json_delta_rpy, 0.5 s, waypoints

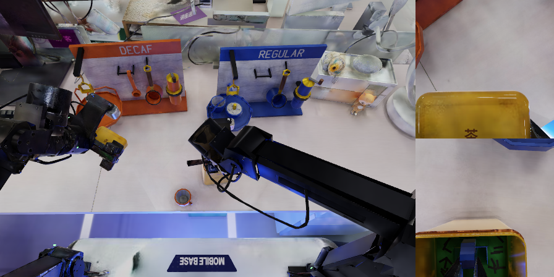R 267 -46 118, 42 6 -91, 13 -99 0, 9. L 270 227 198, 44 -23 -87, -50 -86 -3, 83. Camera 0 -5 716, 48 -2 -88, 1 -100 2

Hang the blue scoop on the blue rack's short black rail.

{"right": {"position": {"x": 7.1, "y": -8.9, "z": 148.3}, "rotation": {"roll": 0.6, "pitch": -1.0, "yaw": 0.1}, "grip": 0.00}, "left": {"position": {"x": -0.2, "y": -0.1, "z": -0.1}, "grip": 0.78}}
